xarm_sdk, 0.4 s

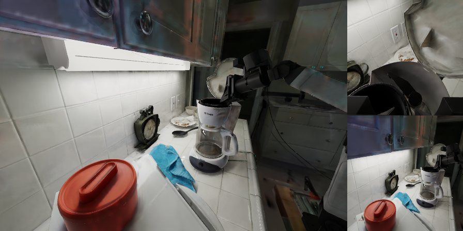R 385 -203 311, 65 -64 -40, -74 -65 -16, 33. Camera 354 443 451, 39 -85 -34, -91 -42 2
arm.set_servo_cartesian([385.3, -203.4, 311.0, -158.0, -64.5, -68.7])
arm.set_gripper_position(374)

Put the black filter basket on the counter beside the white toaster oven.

arm.set_servo_cartesian([386.0, -203.7, 310.3, -158.1, -64.4, -68.6])
arm.set_gripper_position(0)
